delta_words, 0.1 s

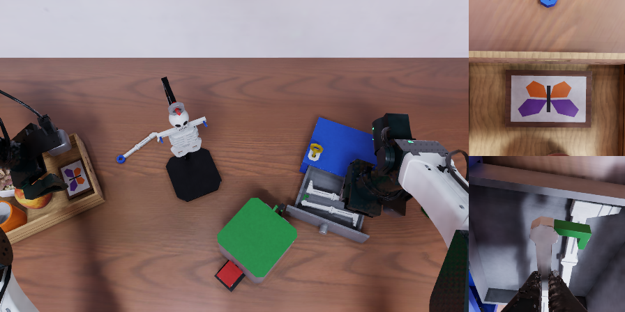R 228 752 271, -24 97 9, -25 3 -97, 7. L -393 721 333, 39 90 18, 46 -1 -89, 96. Camera 803, -1 90 44, 100 1 0

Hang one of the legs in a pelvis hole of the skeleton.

R right 1 up 17 away 8 tipaway 3 close 7 L open 1
